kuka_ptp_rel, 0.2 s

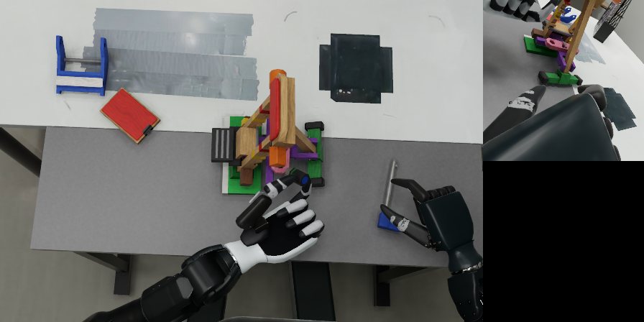R joints 3 -49 17 -28 -17 9 -7, 357 -222 124, 48 80 -35, 83 -30 47, 39, tips -10 64 197, -4 120 196, -15 81 136, -37 91 130, -58 103 126. L joints -18 12 -47 -26 -117 -11 36, 363 -66 186, 86 -27 44, 10 -75 -65, 21, tips 18 62 194, 27 137 187, 33 95 136, 54 101 128, 77 112 122. Camera 129 26 1140, 26 1 -96, 3 -100 0

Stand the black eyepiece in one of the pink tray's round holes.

R: GRIP(45.9)
L: PTP_REL {A1 2.48, A2 -3.24, A3 4.74, A4 4.08, A5 -13.33, A6 1.43, A7 -5.70}
L: GRIP(0.0)
